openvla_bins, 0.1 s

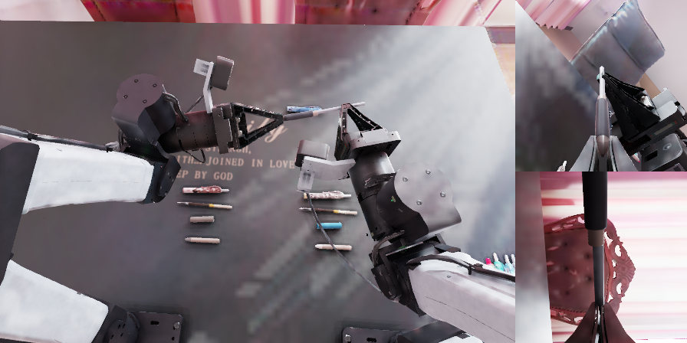R 139 -91 455, -19 -89 43, -5 -43 -90, 3. L 24 -81 455, 99 -15 5, 9 28 -96, 9. Camera 557, -3 -42 -91

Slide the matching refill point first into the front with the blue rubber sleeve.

125 129 128 128 128 127 0 128 128 128 128 128 128 0
